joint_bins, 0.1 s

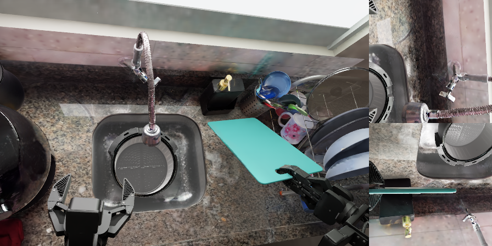R joints -90 -119 88 -161 -17 24 30, 362 -232 273, 68 39 -62, 67 1 74, 5. L joints 0 48 20 -152 130 63 82, 377 228 256, 80 -12 -58, -14 -99 0, 108. Camera 302 203 846, 30 -28 -91, -8 -96 26

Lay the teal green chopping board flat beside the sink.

145 128 148 126 157 128 100 0 128 128 128 128 128 128 128 255
